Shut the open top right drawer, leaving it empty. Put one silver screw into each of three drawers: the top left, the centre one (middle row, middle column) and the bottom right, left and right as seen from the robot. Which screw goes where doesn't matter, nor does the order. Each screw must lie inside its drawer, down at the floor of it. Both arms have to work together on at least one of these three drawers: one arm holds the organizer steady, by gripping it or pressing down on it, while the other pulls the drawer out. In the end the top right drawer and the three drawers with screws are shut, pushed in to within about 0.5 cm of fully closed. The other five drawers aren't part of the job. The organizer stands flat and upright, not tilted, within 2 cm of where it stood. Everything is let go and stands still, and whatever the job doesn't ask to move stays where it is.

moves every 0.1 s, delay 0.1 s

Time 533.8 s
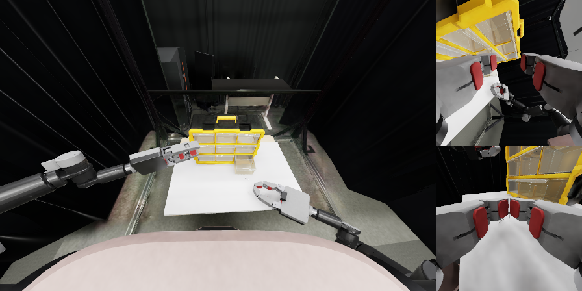C548 R551667320413514548549504587009e630615223 L475612345589508545520405477061e345582259 E500548

Re500499501 Le500499500
Re499499502 Le500499500
Re499499502 Le500499500
Re500499502 Le500499499
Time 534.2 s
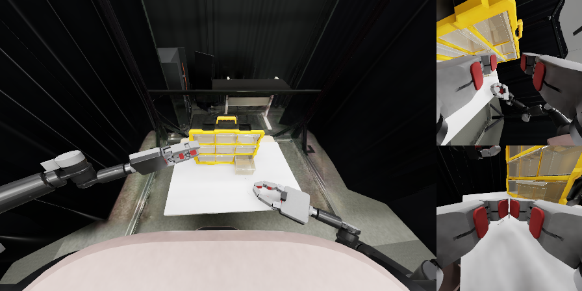C548 R551667320413514548549503587009e630615223 L476612345589508545520405477061e345582259 E500548

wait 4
R500502500
R499504501500500499500
R499505501
R499504500499500499500
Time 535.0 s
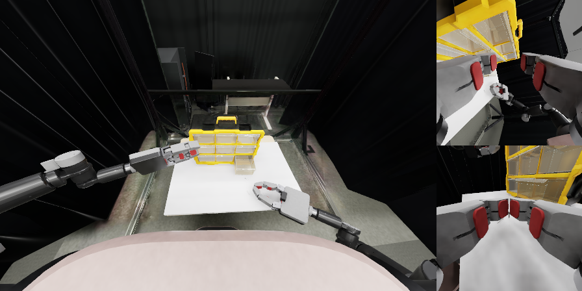C548 R552668320413515548549503587009e630615223 L476612345589508545520405477061e345582259 E500548

R499504500
R499504501499501499500
R500504501
R499502500
